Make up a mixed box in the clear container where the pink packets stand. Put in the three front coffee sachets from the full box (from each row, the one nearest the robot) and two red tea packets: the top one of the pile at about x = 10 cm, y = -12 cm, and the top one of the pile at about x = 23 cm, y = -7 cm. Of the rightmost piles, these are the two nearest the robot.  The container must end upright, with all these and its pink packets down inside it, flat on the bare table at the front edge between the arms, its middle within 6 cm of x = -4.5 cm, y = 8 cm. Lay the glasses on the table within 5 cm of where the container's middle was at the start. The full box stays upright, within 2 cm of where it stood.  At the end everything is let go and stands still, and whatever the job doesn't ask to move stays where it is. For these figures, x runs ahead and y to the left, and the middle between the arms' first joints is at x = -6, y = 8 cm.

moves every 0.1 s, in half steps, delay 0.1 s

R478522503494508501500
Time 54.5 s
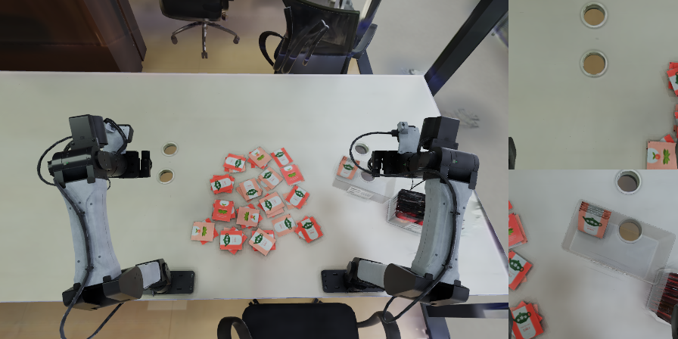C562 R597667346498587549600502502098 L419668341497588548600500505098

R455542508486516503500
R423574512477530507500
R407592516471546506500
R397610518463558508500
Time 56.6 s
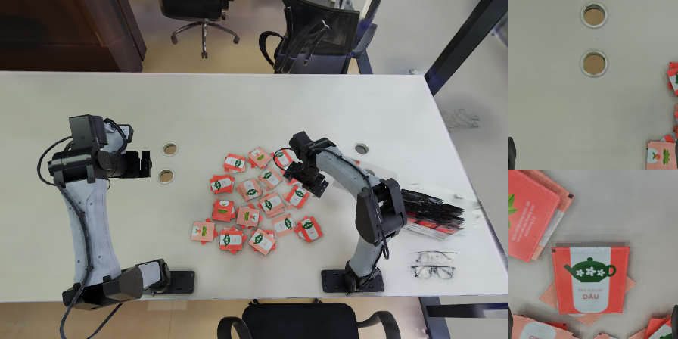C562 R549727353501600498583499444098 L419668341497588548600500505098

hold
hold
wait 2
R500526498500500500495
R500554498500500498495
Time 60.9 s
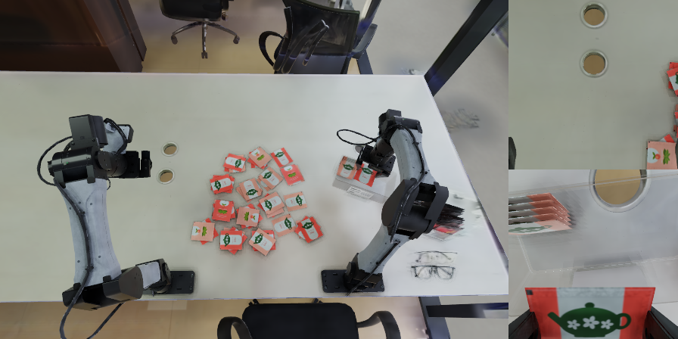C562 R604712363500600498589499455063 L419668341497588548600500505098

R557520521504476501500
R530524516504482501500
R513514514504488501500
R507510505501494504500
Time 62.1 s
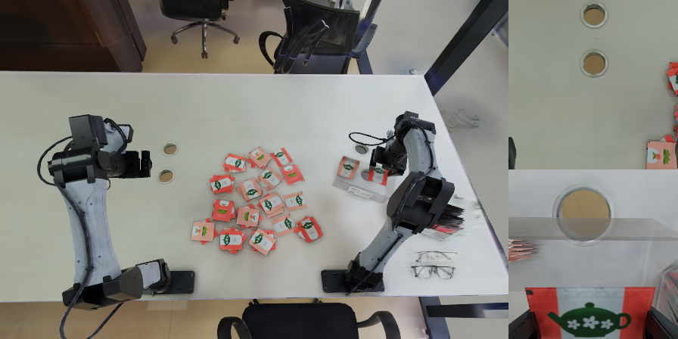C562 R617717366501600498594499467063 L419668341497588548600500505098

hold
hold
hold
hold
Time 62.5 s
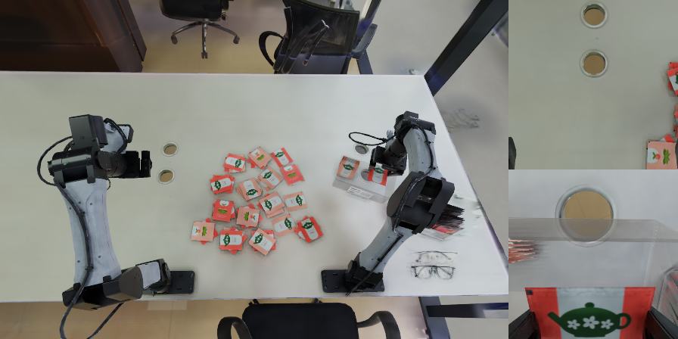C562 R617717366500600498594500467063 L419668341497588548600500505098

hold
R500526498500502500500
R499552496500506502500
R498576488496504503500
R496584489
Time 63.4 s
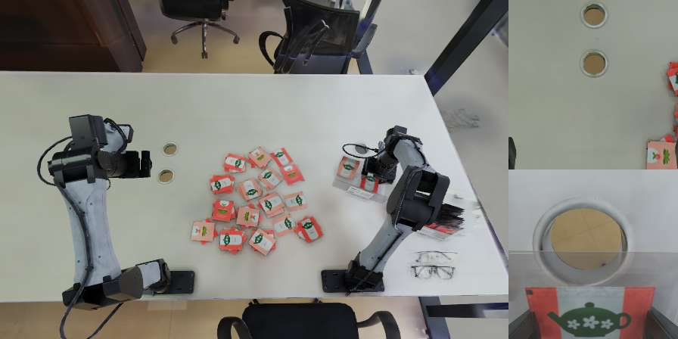C562 R617736367499600500594501466063 L419668341497588548600500505098

R497520495
R497508495
R497502496
R497502496
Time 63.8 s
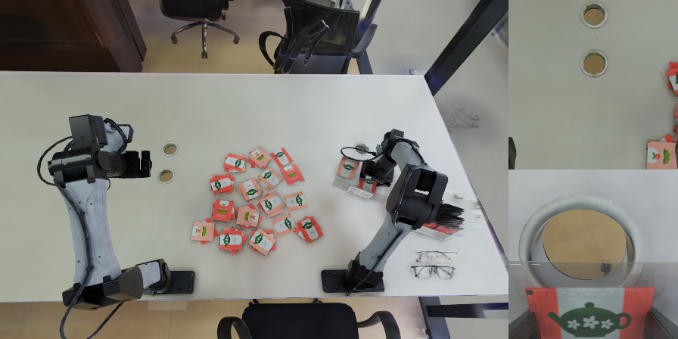C562 R617740366499600499594501466063 L419668341497588548600500505098

R497502496500504500514
R497502496500504500512
R497500496500502500506
hold
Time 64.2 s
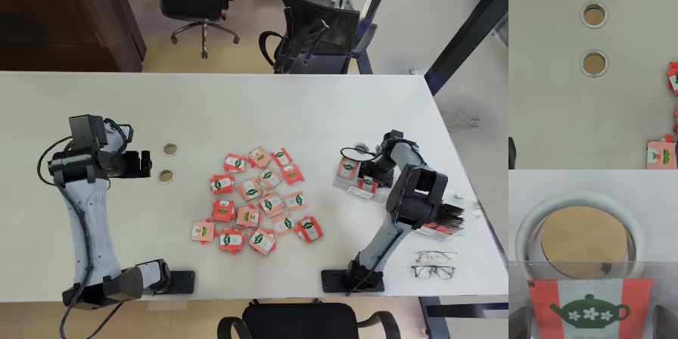C562 R617740366499600499594501466076 L419668341497588548600500505098

hold
hold
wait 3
R500478502
R501460506
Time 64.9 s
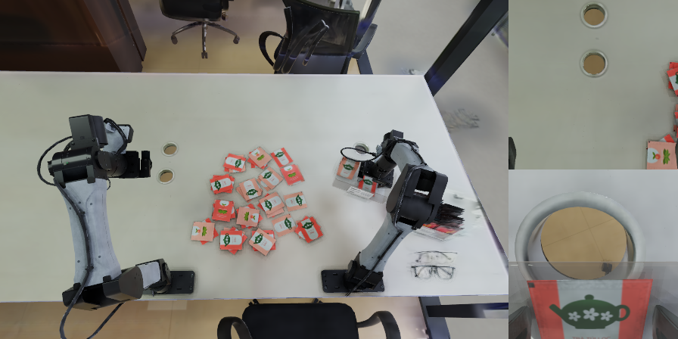C562 R617740366499600499594501465076 L419668341497588548600500505098

R504424511
R510388527509500496500
R506368529513498495500
R501360522515496495500
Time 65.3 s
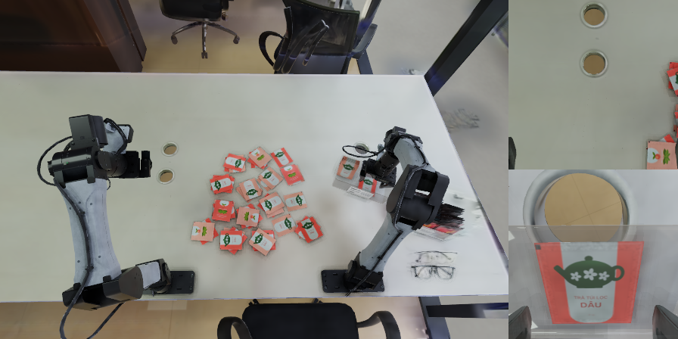C562 R616733363497600492594500465076 L419668341497588548600500505098

R474384495517486494500
R449410472517476494500
R411442435512462498507
R391468411506452499507
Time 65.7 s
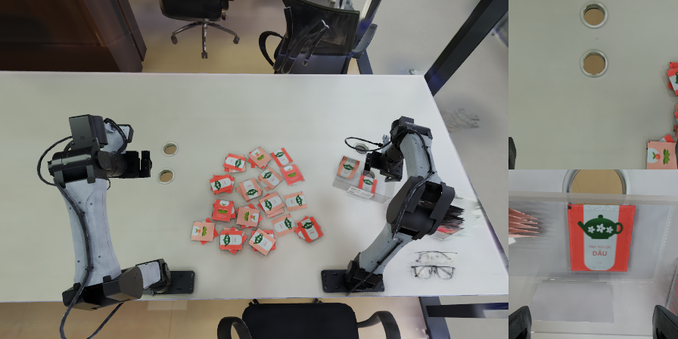C562 R611717360499600498595501470077 L419668341497588548600500505098

R383484400502446500500
R384488404506444499500
R384488406506446499500
R386490406506448499500
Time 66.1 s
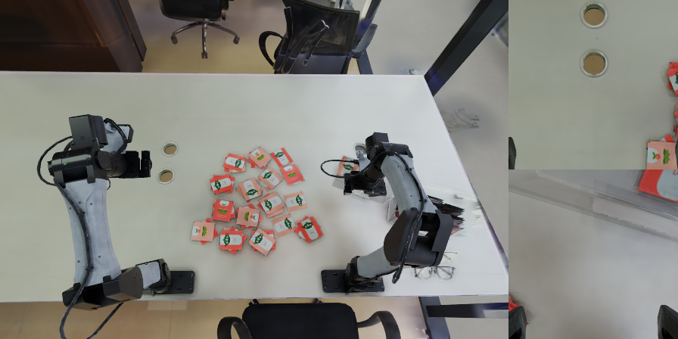C562 R590715341499600496600501498082 L419668341497588548600500505098

R388490403506450499500
R389492401504452499500
R397504407504460499500
R407516415502466500500
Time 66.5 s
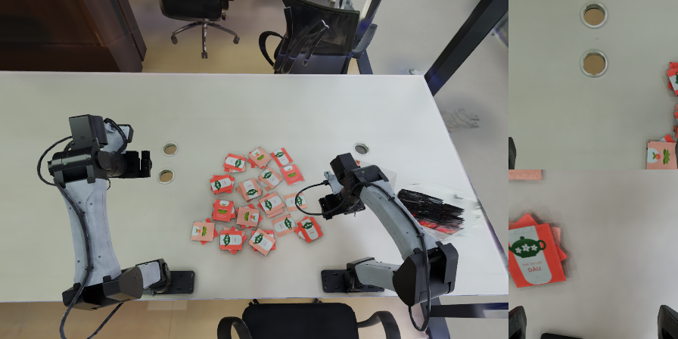C562 R569715324500600499595501531082 L419668341497588548600500505098

R438548439500480498500
R460570466502492500500
R484562483
R496544493
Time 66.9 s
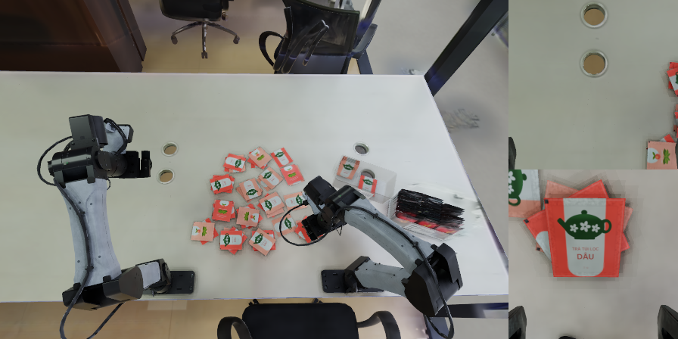C562 R559724314500600499590501544082 L419668341497588548600500505098

R498522500
R498510502
R496500503
R497498505
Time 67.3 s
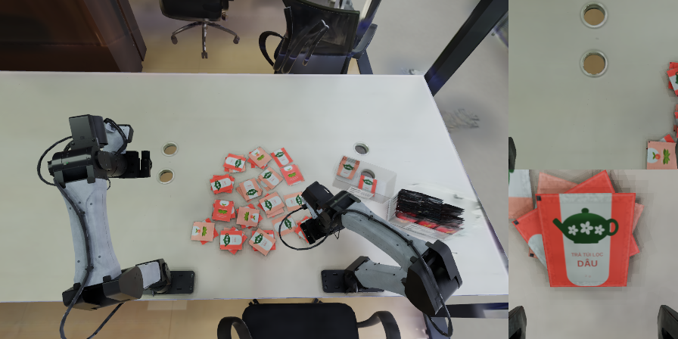C562 R559728313500600499590501543082 L419668341497588548600500505098

R497498505
R497498505
R497498505
R495496505
R495496505
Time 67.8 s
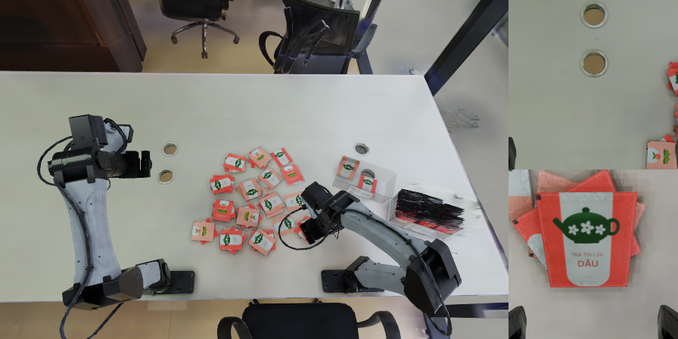C562 R559729312501600498590500543082 L419668341497588548600500505098

R497496505
R497494505
R497494505
R497494505
R494516509
R490536512504500501500
R496550503
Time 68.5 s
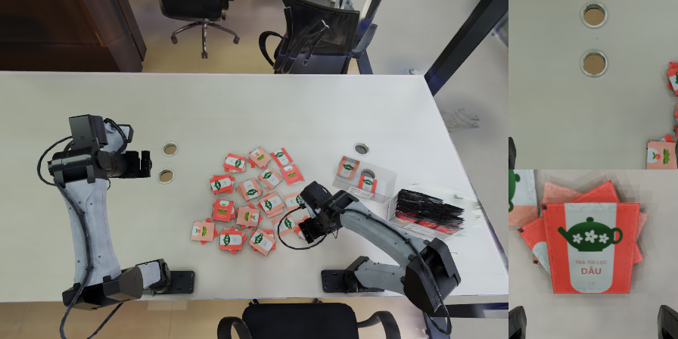C562 R557729315498600501590501544082 L419668341497588548600500505098

R511558485494502493500
R518552480492502491500
R519542482494502493500
R517528482494500493500
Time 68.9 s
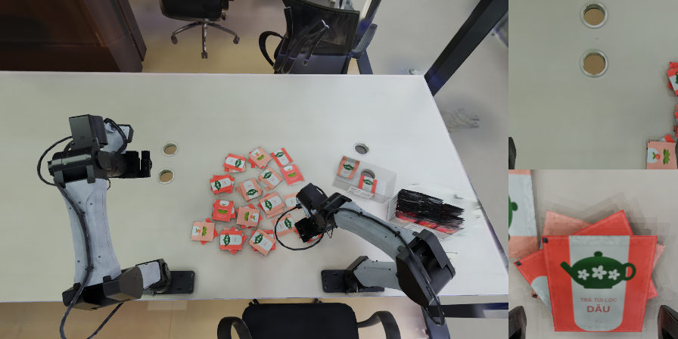C562 R555736316497600502590502543082 L419668341497588548600500505098

R517520482494500493500
R517518484494500493500
R517516484494502493500
R517516484494502493495
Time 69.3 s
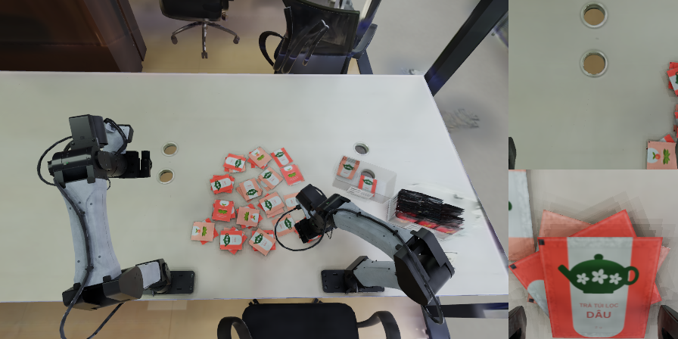C562 R555737316498600502590501544082 L419668341497588548600500505098

R518516486497500495495
R514512489497500495494
R509506494499500496494
R504502499500500498494
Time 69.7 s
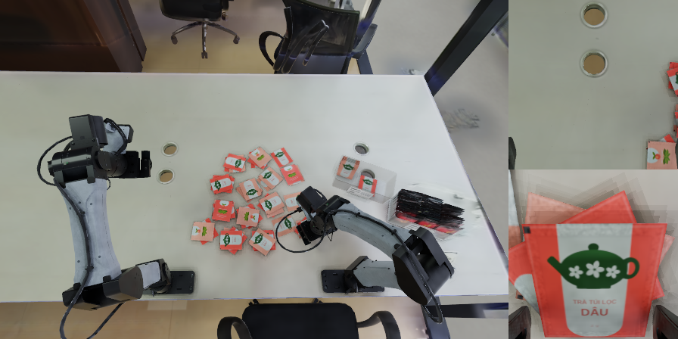C562 R557739314500600500590500543075 L419668341497588548600500505098

R504502499500500498494
R502502500500500500494
R502502500500500500494
R500500500500500500494
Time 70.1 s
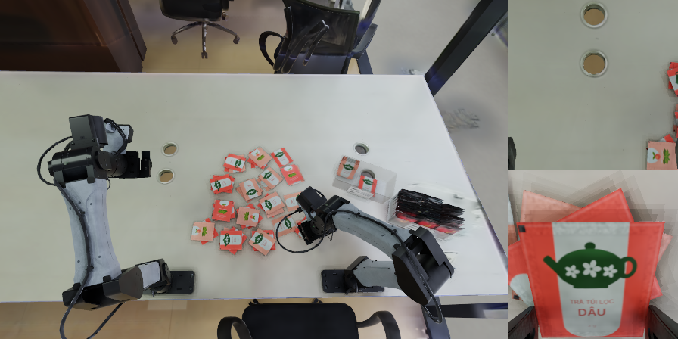C562 R557739314500600500590500543066 L419668341497588548600500505098

R500500500500500500494
R498500500500500500494
R498498500500500500495
R498482502500500500495
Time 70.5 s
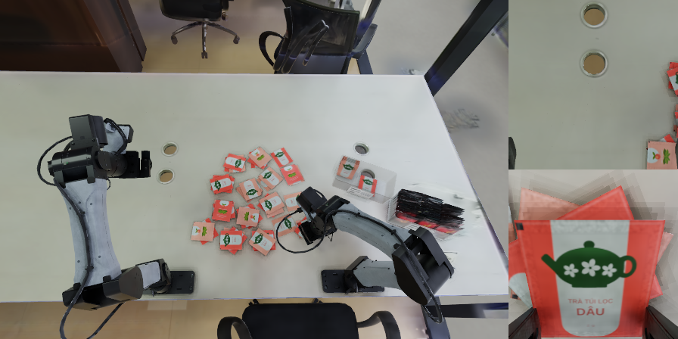C562 R557739314501600500590500543063 L419668341497588548600500505098

R497464505500500500507
R493424508
R487390517508500507500
R489368527512502510500
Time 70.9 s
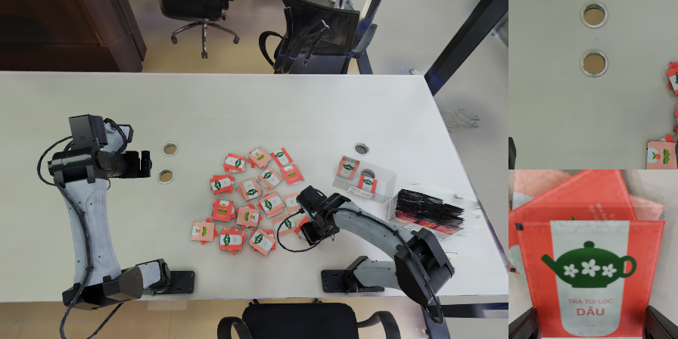C562 R559734311504600495590498543063 L419668341497588548600500505098

R496364529512506510500
R528392547512518508500
R556420564512530508500
R592454579509540506500
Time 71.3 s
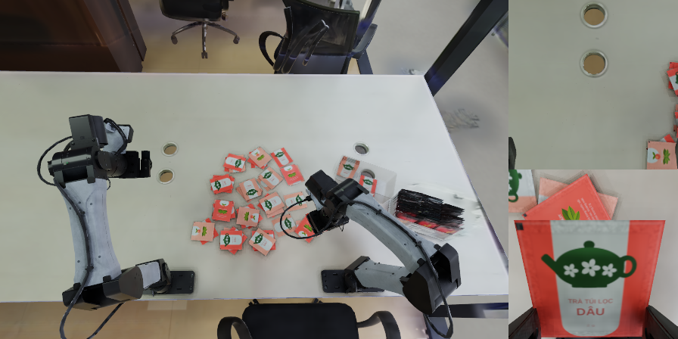C562 R562716316502600497593499536063 L419668341497588548600500505098

R611474589507544505500
R622488595505546503500
R624492594503544504500
R623490599507544503500
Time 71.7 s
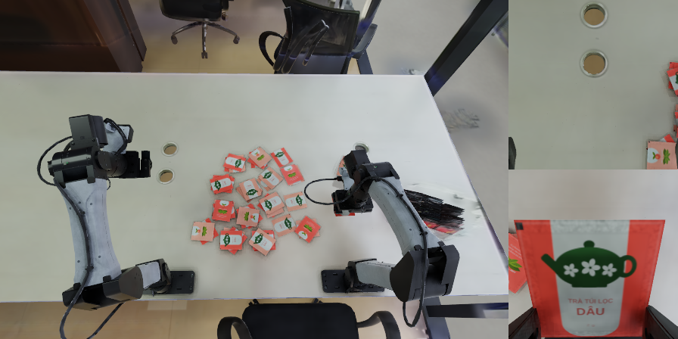C562 R582713329501600496600500504063 L419668341497588548600500505098

R623490601507546503500
R611490591506542501500
R601490583506538501500
R572488562508528500500
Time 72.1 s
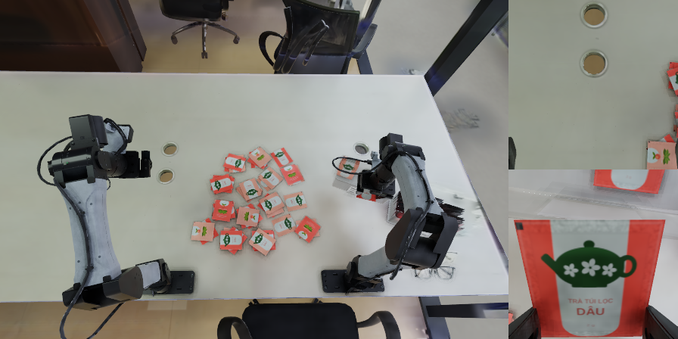C562 R603715344499600496597500476063 L419668341497588548600500505098

R551486547508522500500
R527486529506512501500
R513484522506508501500
R507486515506504501500
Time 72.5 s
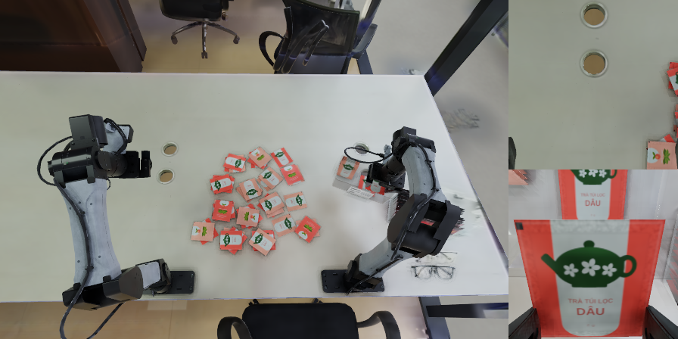C562 R610715349499600497594500466063 L419668341497588548600500505098

R505486513506504501500
R505486513506504501500
R505486513506504501500
R504490509
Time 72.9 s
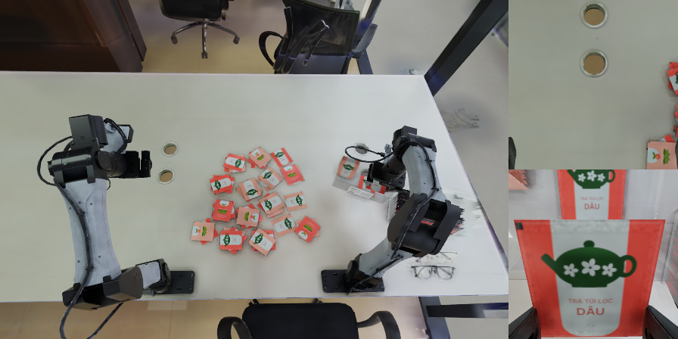C562 R611714350500600498594500466063 L419668341497588548600500505098

R501494506
hold
hold
hold
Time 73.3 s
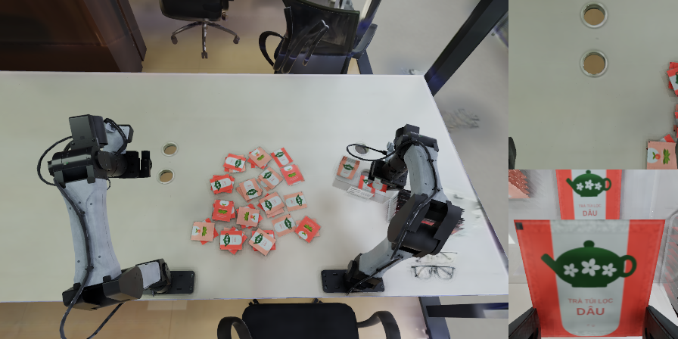C562 R611713351500600500593500465063 L419668341497588548600500505098

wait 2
R506514519
R514526538498498502500
R517550541
R514566536
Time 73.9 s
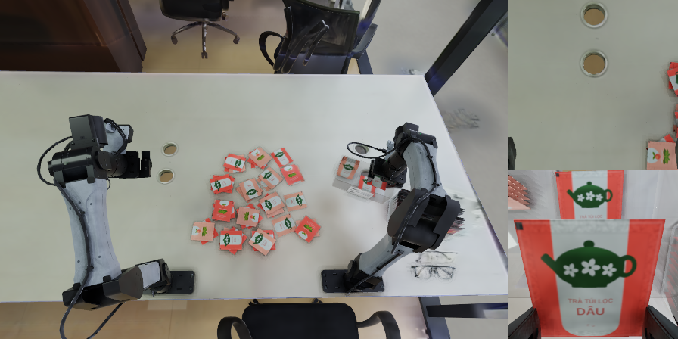C562 R613716355499600499593500464063 L419668341497588548600500505098

R506576517
R498588498
R492590479490496502500
R491584475490496502500
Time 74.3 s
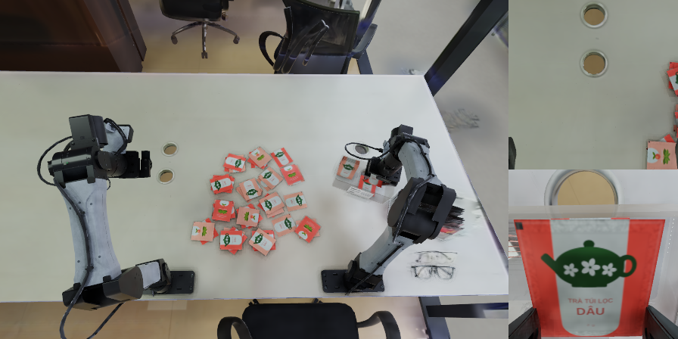C562 R615727361500600503593501464063 L419668341497588548600500505098

R491564477492496502500
R492550479492496502500
R492534479492496502500
R492526481492496502500
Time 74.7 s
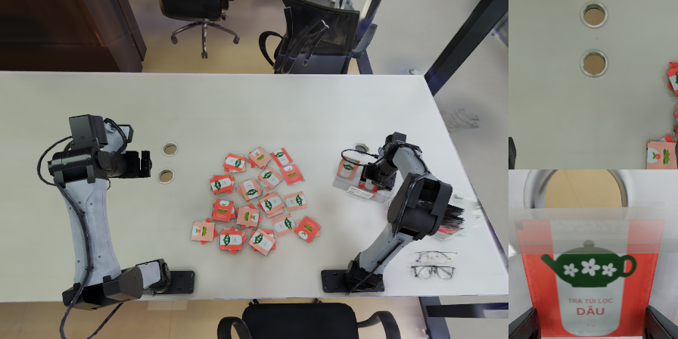C562 R615735360500600501593501464063 L419668341497588548600500505098

R492520481494496501500
R492518483494496501500
R492518481494496501514
R492516481494496501512
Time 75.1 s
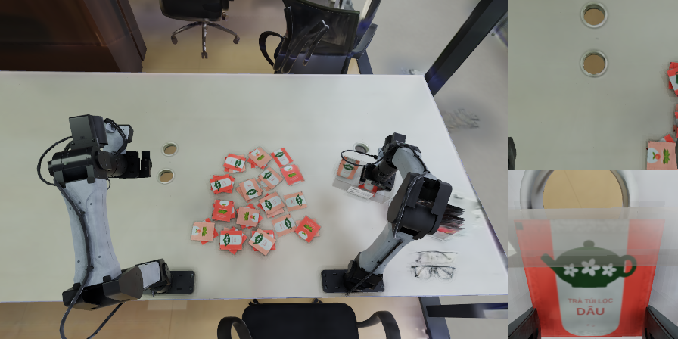C562 R615736360500600501593501464066 L419668341497588548600500505098

R495512487496496501506
R496506493
R497502496
hold
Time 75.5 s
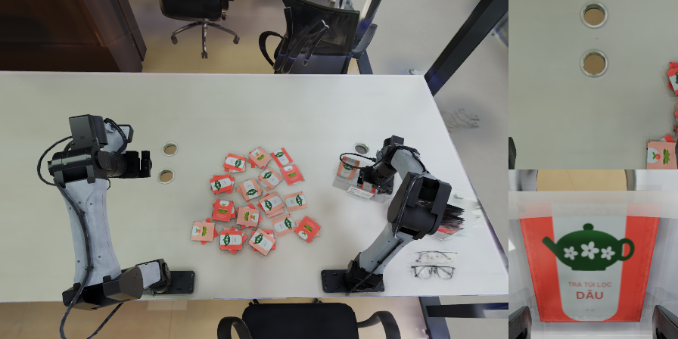C562 R614738358499600499594501465075 L419668341497588548600500505098

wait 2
R503478504
R504458507
R505420513
R509386525507500496500
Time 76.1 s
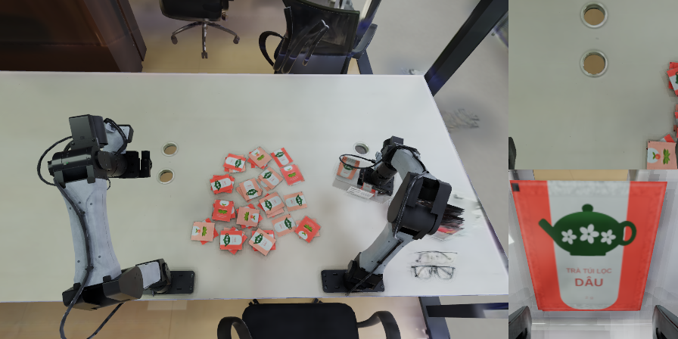C562 R613736356498600495594500465075 L419668341497588548600500505098

R512358526511502496495
R514342526515502495495
R534344507517518492494
R552356487517534492494
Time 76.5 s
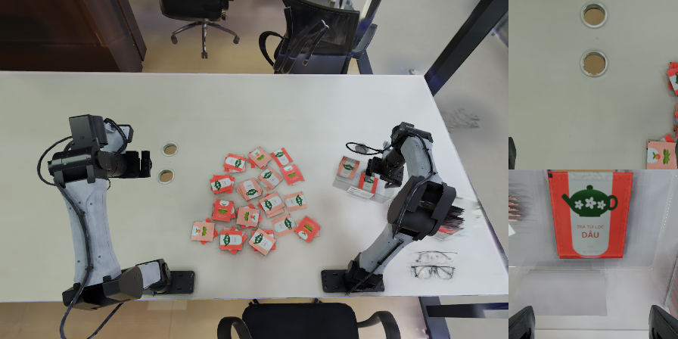C562 R614718357497600492594500465070 L419668341497588548600500505098

R592396450513568493494
R616430429512594491494
R628456410509614492494
R626468400505622493494
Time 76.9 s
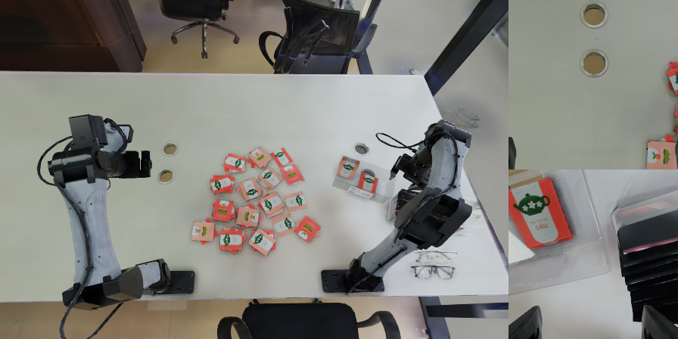C562 R630705348497600497576500435061 L419668341497588548600500505098

R621478395503626495494
R620484391501626496494
R615484396501622496494
R615484404501616496494
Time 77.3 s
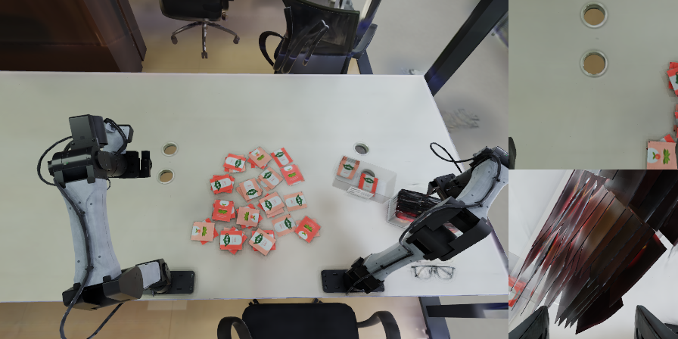C562 R649704332497600498528499404054 L419668341497588548600500505098

R594508433502592498494
R572530452502570498494
R538538478500542498494
R514540491500522500494
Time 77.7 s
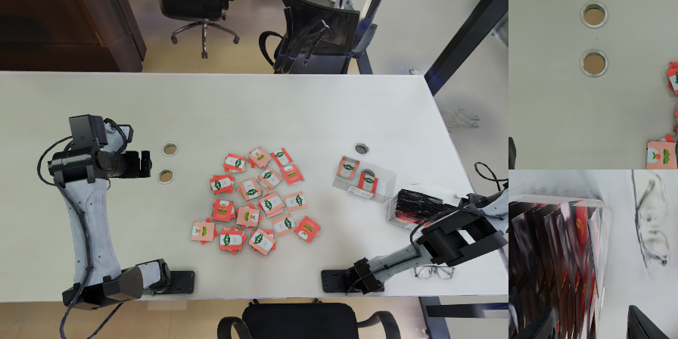C562 R666706317499600500474500403044 L419668341497588548600500505098

R499530496498512502494
R499516496498508502494
R502504498498506502494
R502502498500506500494
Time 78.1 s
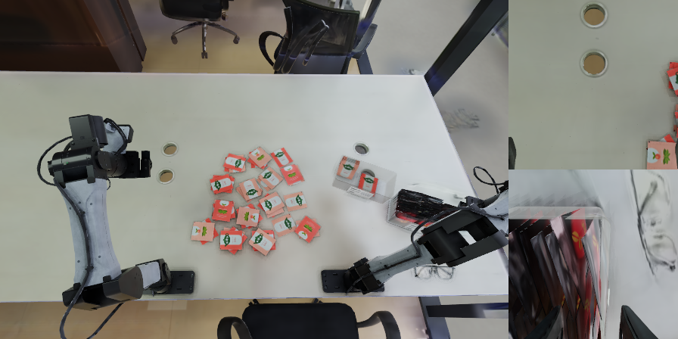C562 R667710317498600500470499405036 L419668341497588548600500505098

R502502498500506500494
R502502498500506500494
R502500498500504500494
R502500498500502500494
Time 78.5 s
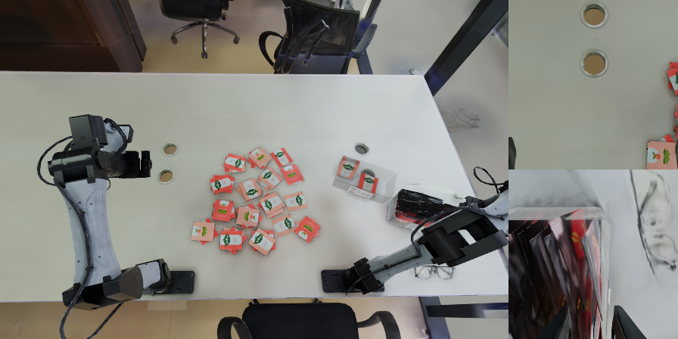C562 R667710317498600500468499405026 L419668341497588548600500505098

R502500498500502500494
R500500500500500500494
R500500500500500500494
R500500500500500500494
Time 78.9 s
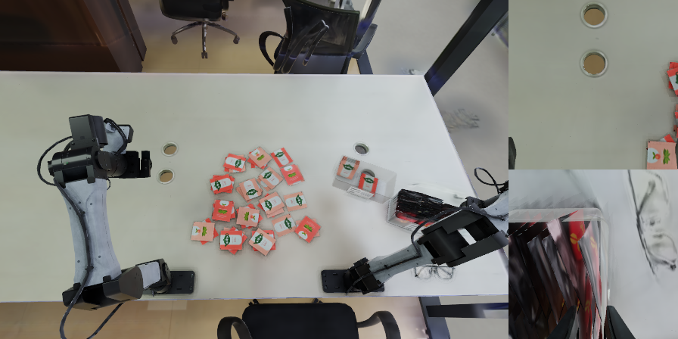C562 R667710317498600500467499405018 L419668341497588548600500505098

R500500500500500500494
hold
hold
hold
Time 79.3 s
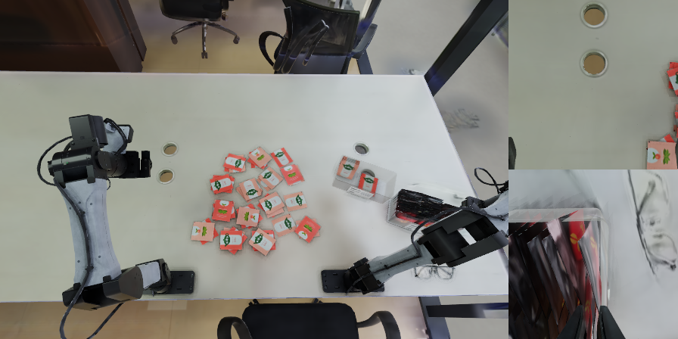C562 R667710317498600500467499406011 L419668341497588548600500505098

hold
R504512501500498500500
R507522503498494500500
R504530501
R500532500
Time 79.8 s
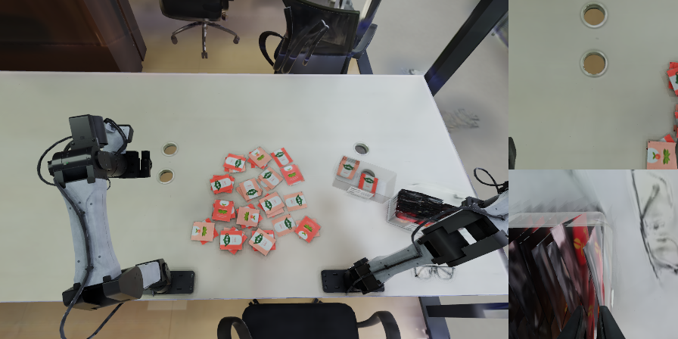C562 R668712317499600500467500405011 L419668341497588548600500505098

R498532498
R498530498
R498530498
R498530498
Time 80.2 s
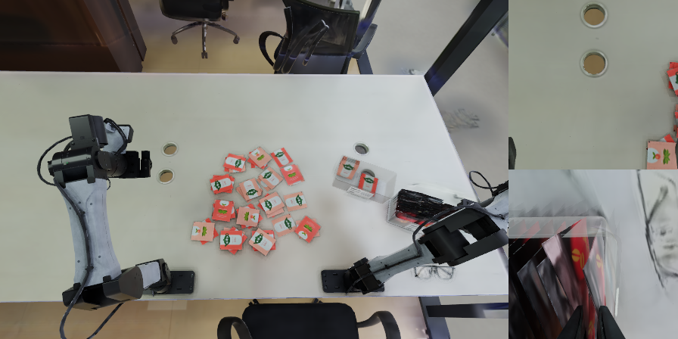C562 R668716317498600500468499405011 L419668341497588548600500505098

R498522498
R498512498
R498504498
R500504500
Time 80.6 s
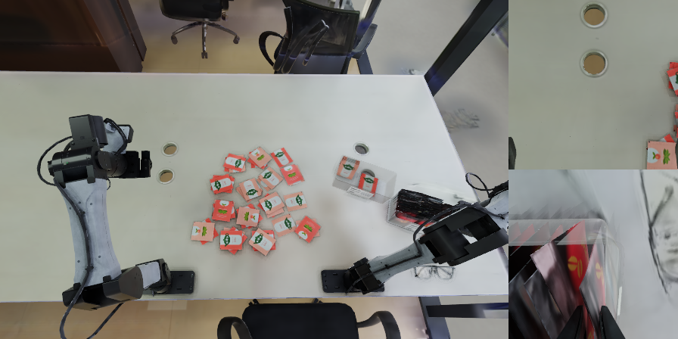C562 R668720317498600500468499405011 L419668341497588548600500505098

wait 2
R498504500500496500495
R498502498500498500495
R498500498500498500495
R498500500
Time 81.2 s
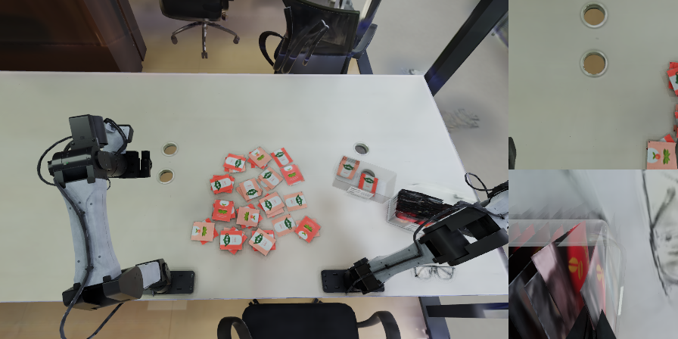C562 R668720317498600500469499405002 L419668341497588548600500505098

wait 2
R504486501
R511472506500500500507
R516446507
R516426507
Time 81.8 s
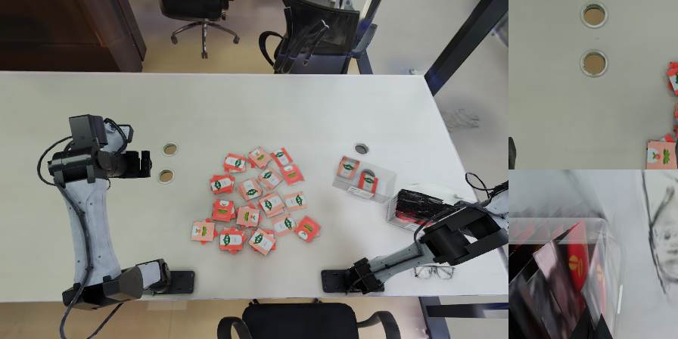C562 R668719317496600499470498405001 L419668341497588548600500505098

R516412507501500494500
R518412506502500491500
R518412506504500489500
R515414505504502489500
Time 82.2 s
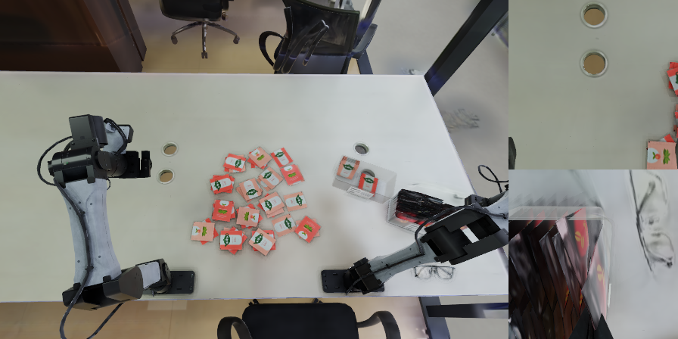C562 R668707317496600499470498405001 L419668341497588548600500505098

R502408498510502478500
R488406492515502466500
R460416513514502470500
R436426534513502477500
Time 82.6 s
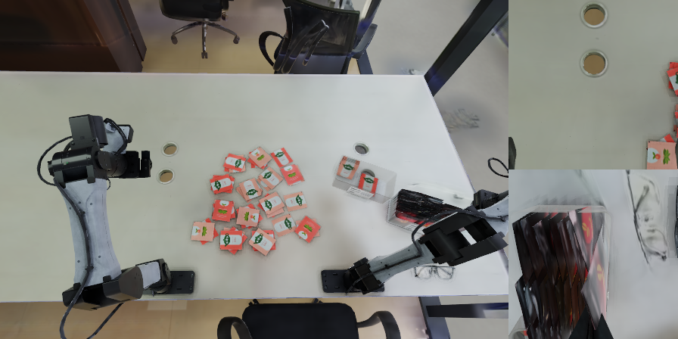C562 R667696317503600503470504405001 L419668341497588548600500505098

R414458575510504490500
R398482599510508498500
R391488611510512500500
R388484609510516500500
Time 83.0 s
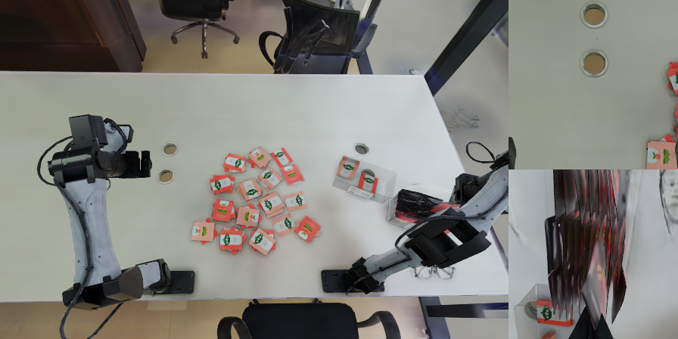C562 R652691330507600507475508404001 L419668341497588548600500505098

R388480608513520501500
R388480608513522501500
R394480608513522501500
R402482615515522503500
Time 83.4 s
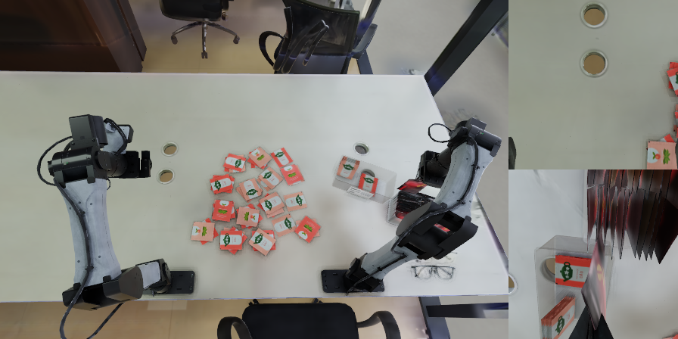C562 R634692346505600508475509404001 L419668341497588548600500505098

R429500599505520505500
R450516582497520505500
R477524554491516506500
R493522532489514504500
